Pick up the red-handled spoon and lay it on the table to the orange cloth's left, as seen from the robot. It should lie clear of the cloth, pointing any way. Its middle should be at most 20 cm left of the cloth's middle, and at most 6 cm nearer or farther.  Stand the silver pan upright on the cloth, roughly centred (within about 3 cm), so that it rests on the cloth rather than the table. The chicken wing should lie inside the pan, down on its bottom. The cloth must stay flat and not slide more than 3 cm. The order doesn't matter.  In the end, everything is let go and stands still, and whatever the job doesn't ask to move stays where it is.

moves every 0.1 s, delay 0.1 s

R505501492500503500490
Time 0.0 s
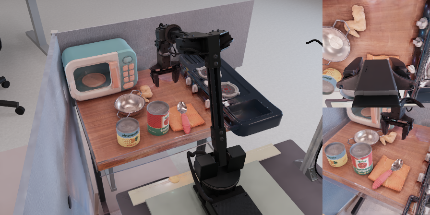C539 R503639452503600499407502463056

R510501485501507500490
R518502471501509500494
R524498464503510501500
R530498457504510502500
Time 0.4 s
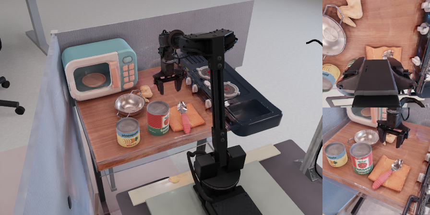C539 R507642443504600495405502469047

R532498455504511502500
R529504461504511501500
R524511470504511501500
R514515483503509501500
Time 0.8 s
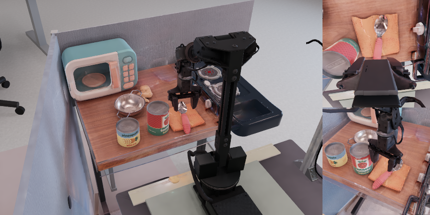C539 R517645426502600496402501480047

R507516495502506501500
R503509501502503500500
R503503500
R503501500
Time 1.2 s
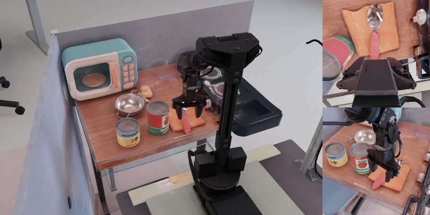C539 R519648423500600498401500486047

R502501500
R502501500
R502501500
hold
hold
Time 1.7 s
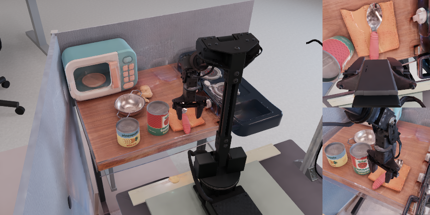C539 R520649423500600499401500487047

R501508500
R500515501
R500520500
R500521499
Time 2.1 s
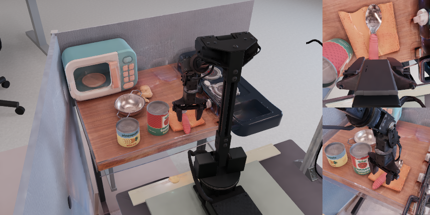C539 R520652424500600501401500488047

R500517498
R500512498
R500507499499500500460
R500503499499500500460
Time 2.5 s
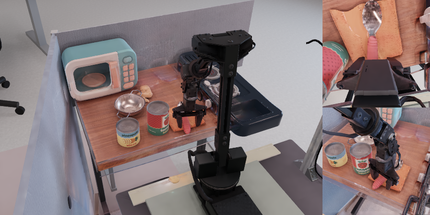C539 R520657424500600500401500488040

R500501500500500500466
R499501500500499500477
R500501499500499500477
R500501499500500500477
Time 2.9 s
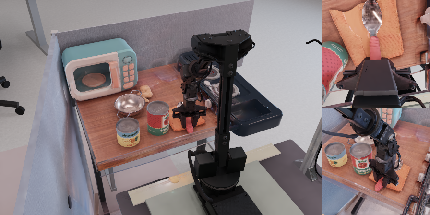C539 R520658424500600500401500488023

R500490500
R500479500
R500463500499505500490
R499448503501511499490
R487445504502523498490
R476448502502532498490
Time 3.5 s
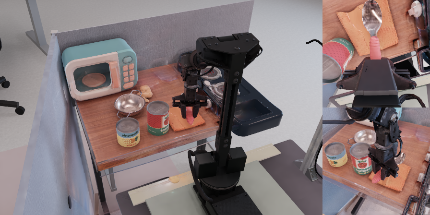C539 R519642423501600495401502512023

R457468500501531498490
R444485498500530497490
R438495494498528497490
R436500493497527497490
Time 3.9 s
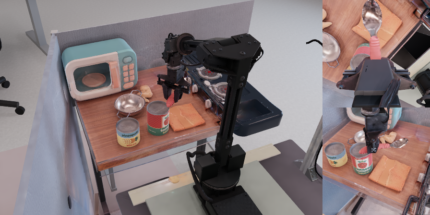C539 R505633424501600496418503557023

R436501492496528497490
R437502491496528496490
R437502490495529497490
R437503490495529497490
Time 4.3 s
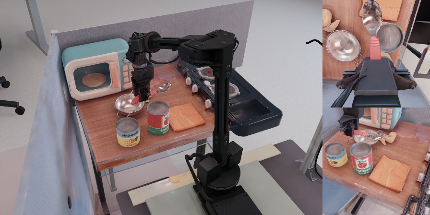C539 R482633424502600493456507589023

R445511491497521497490
R453519491497513497490
R472523491497505498490
R487523493
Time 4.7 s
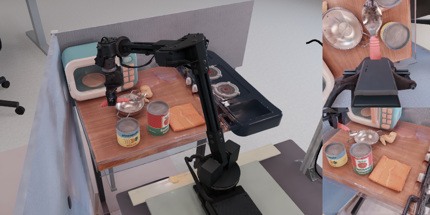C539 R464637423501599489486512598023

R496513495
R498505497
R497500497
R497499498
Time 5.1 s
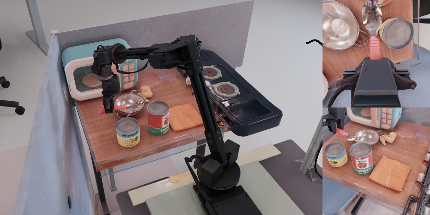C539 R462642422503599487486513598023

R497499498
R498499498
R498499498
R498499499
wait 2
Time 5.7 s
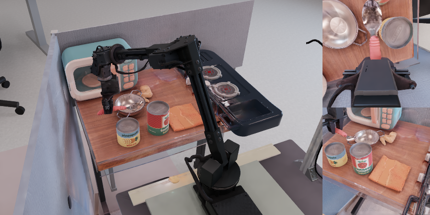C539 R462642421502599487485513598023

hold
R501508499
R502517499
R503525499
R502529499
R501527499
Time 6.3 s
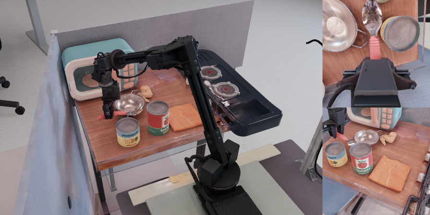C539 R462649422501599488486512598023

R502525499
R502519499
R502514499
R501508499500500499514
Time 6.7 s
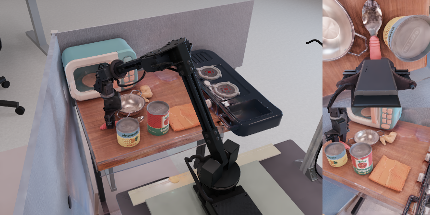C539 R462656421502599487486513598023

R501503500500500500511
R501502499500499500509
hold
hold
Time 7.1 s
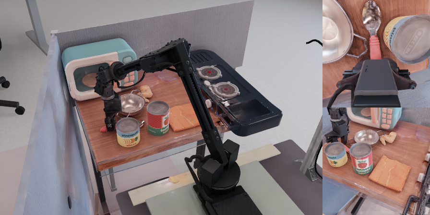C539 R462658421502599487486513598033

hold
R500491501
R499481502
R501467506
R503455509
R512463515504490504500
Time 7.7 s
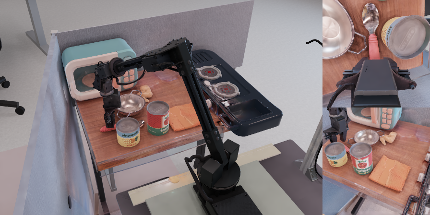C539 R462652421503599486485515598033

R522476520507480507500
R531486523509476508500
R533491524511473509500
R535492524511473509500
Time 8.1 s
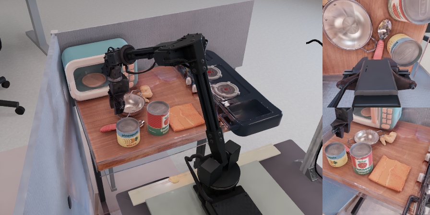C539 R468644426497600493451505587033

R535492524510474509500
R535493524510474509500
R535494524510474509500
R532501524509475509500
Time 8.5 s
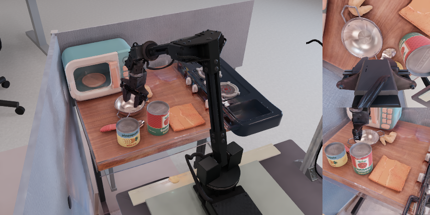C539 R479644434484599502417486554033

R530507524509475509500
R520513517506483506500
R510516510504492504500
R504513503501496502500
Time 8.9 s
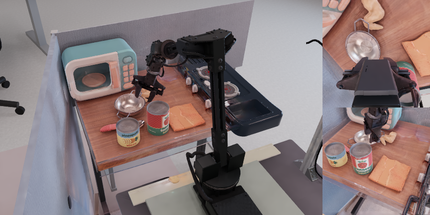C539 R486645441471595506407470521033

R503507500
R503501501
R504500501
R503500502
R503500501
R503500501
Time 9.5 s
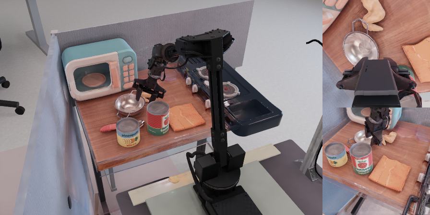C539 R486648441470595506407469518033

hold
hold
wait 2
R498507500
R496514501
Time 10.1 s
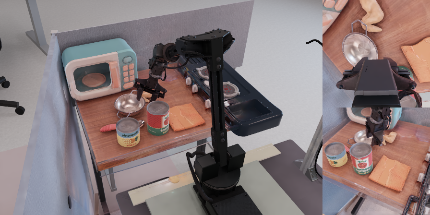C539 R487648441469595506407469519033

R495518501
R494518499
R494514499
R495512498
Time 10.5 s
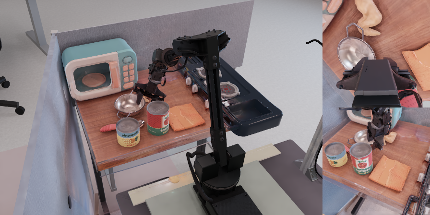C539 R486654442469595506407469520033

R496506498500499499466
R497503498500499499466
R497501499500499500480
R497501499500499500495
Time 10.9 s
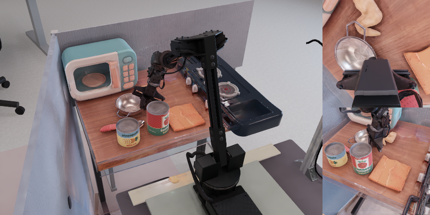C539 R486656442470595506407469520005

R497501499500499500495
R497501499500499500495
R499489498
R499478498
R509462503
R518448510502498501495
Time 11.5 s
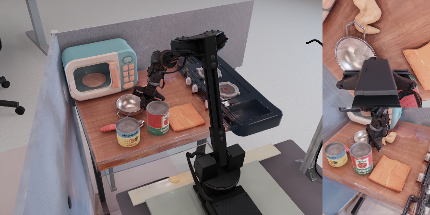C539 R486653441471596502406471520005

R539459521504494501495
R560477530504491501495
R573489528501492501495
R578492525500494501495
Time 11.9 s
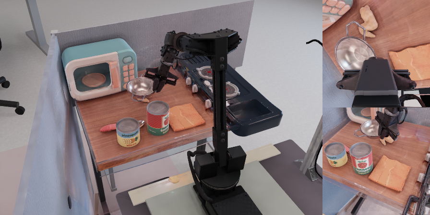C539 R502640449470595501405470500005

R573497499499499500495
R568500476499503500495
R548508462500503501495
R532511463502504500495
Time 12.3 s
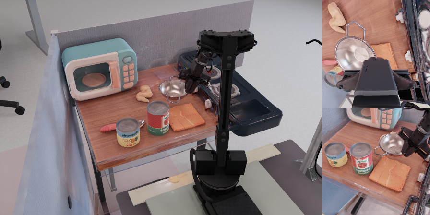C539 R522643444469595496405469496005

R516516477502504500495
R506516493502503500495
R502508500
R502502500
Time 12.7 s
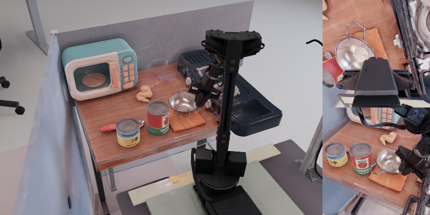C539 R528648436470595498405470498005

hold
R502499501
R502498501
R502498501
R501499501
hold
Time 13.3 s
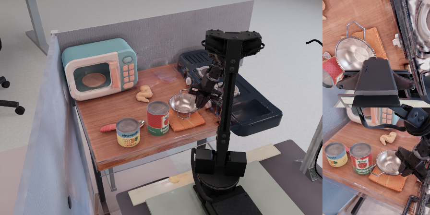C539 R528649436469595498405469498005

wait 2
R501506500
R500513500
R500514499
R500513498
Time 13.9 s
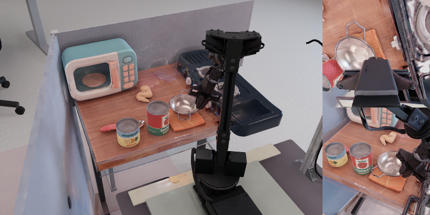C539 R528651437470595500405470498005

R500507499499500501514
R499503499499500500514
R500502499499500500511
hold
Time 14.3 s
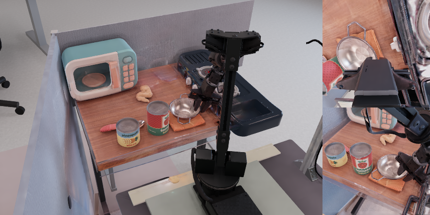C539 R528653437469595499405469498017

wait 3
R503491500
R505481500
R497472508501501499500
R488467517502502498500
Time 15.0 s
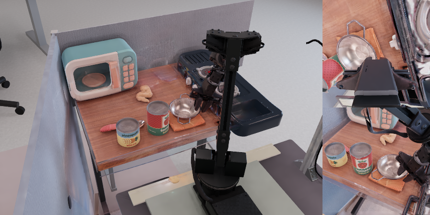C539 R529651436469595498405469500017

R467477525501501496537
R449490530500501495537
R438497531500499495524
R435503528498498495506
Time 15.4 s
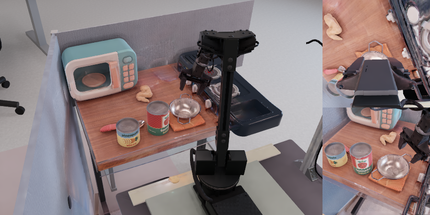C539 R519642448474597504404474509051

R436503528498498494500
R436504528497499494500
R443513522497500494500
R451522517497500494500
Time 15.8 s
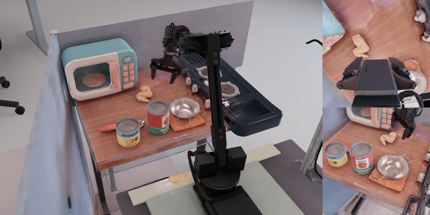C539 R498642462481598505403481515054

R468525506497499495500
R483526499497499496500
R493515497498499497500
R496506497
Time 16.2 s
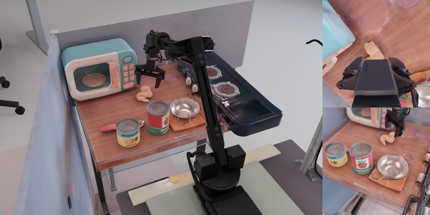C539 R489650464487599501402487516054

R496499499
R497498500
R497499499
R497499500
R497498500
R497499500
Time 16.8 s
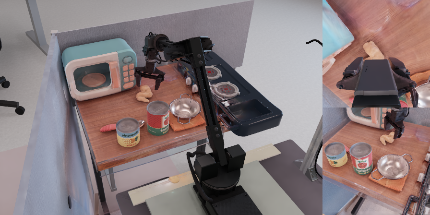C539 R488651464488599500402488516054

hold
hold
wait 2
R501507501
R501514501
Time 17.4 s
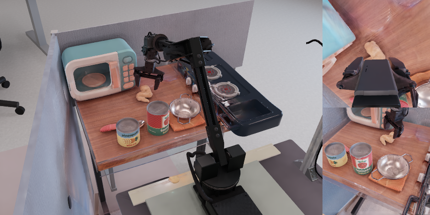C539 R488651464488599501402488515054

R500520501
R500522499
R500518498
R500514498
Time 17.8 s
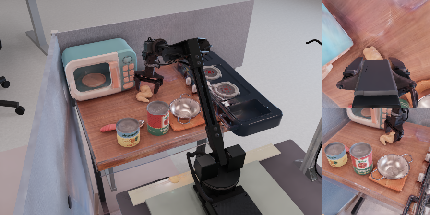C539 R487656465488599502402488516054

R499509498499500500460
R500505498499500500460
R499503498499500500460
R500503498499500500460
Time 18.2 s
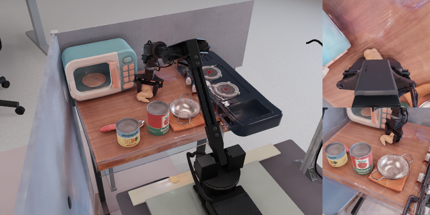C539 R487658465488599502402488516044

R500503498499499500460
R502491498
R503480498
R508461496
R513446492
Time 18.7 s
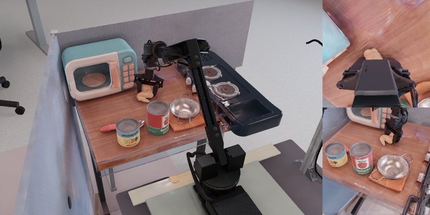C539 R488655464489599499402489516044

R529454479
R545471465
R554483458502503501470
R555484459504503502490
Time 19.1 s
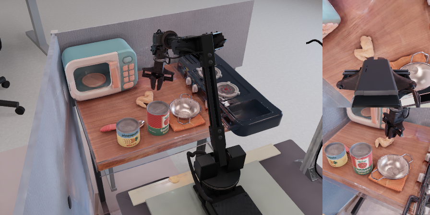C539 R498645452490599497401490513005

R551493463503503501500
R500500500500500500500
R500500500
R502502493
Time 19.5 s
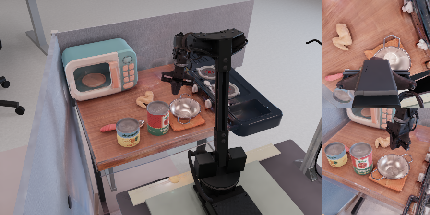C539 R508643445489599500401489512000

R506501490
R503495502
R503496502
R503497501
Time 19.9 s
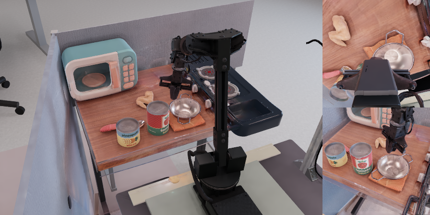C539 R509645442490599496401490512000

R494496507501509499540
R485496512501518497540
R469497522501520495540
R455499526499518495526
R450509524497516495513
